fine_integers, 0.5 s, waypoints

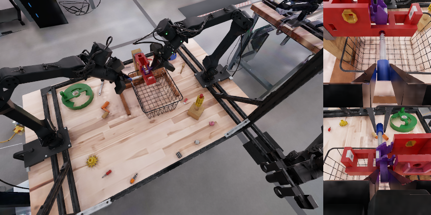R 62 -114 212, 2 72 -69, 100 -4 -1, 11. L 64 20 192, -2 -72 -70, -100 4 -2, 18. Camera -445 102 774, 44 -23 -87, -46 -89 1
6187,-11370,21246,-17862,-17156,-7534,1078,6363,2027,19203,17097,-17925,7388,1795

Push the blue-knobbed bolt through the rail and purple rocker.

6187,-11375,21239,-17863,-17156,-7533,0,6266,934,19289,17105,-17892,7449,0
